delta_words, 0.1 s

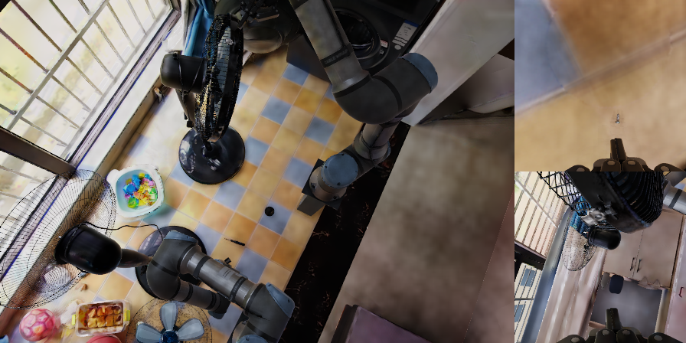R -40 728 587, -59 33 -73, 80 27 -53, 0. L -191 1880 -23, 0 100 0, -79 0 -61, 0. Camera 1929, 0 97 26, 100 0 0

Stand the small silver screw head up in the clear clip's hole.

R right 0 close 1 L right 1 down 1 tipaway 0 open 15
